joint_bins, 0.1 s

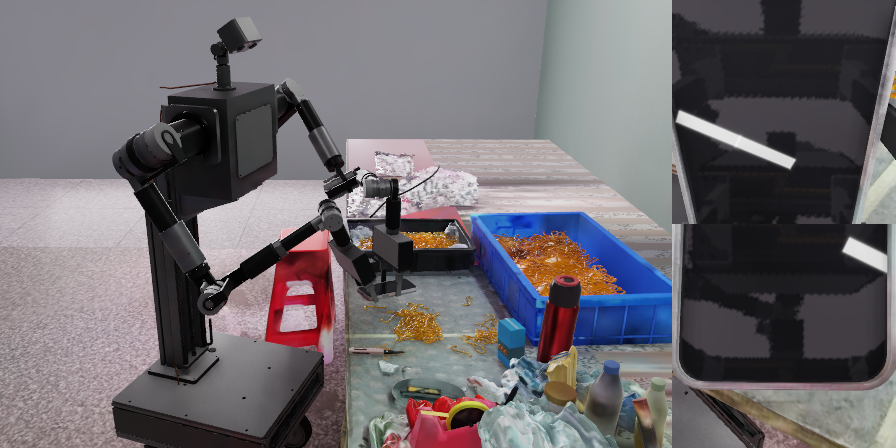R joints 121 -92 -112 -94 20 100 -16, 462 -71 83, 29 31 -91, 72 -70 -1, 82. L joints -133 -112 149 -61 -26 100 -108, 515 -19 87, 0 0 -100, 71 -71 0, 77. Camera 959 -1672 896, -33 88 -34, 94 35 0

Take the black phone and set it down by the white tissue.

128 128 128 128 128 129 128 179 128 128 128 128 128 128 128 180
